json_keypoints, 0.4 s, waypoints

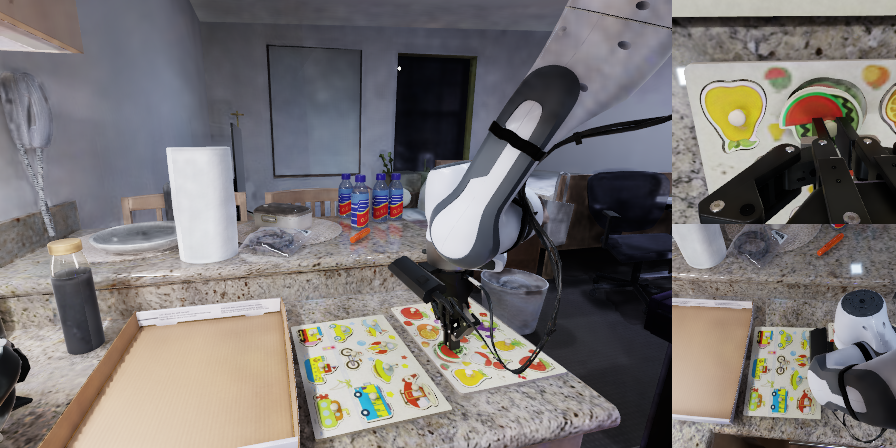R 416 -34 33, 1 -12 -99, 98 -19 3, 12. Camera 10 421 413, 87 -43 -25, -44 -90 0
{"arm": {"points": [415.4, -19.9, 151.7, 400.8, -30.8, 32.1, 431.8, -36.7, 33.0]}}

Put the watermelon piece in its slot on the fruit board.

{"arm": {"points": [420.6, -18.4, 150.8, 411.5, -31.0, 31.4, 431.1, -34.7, 32.0]}}
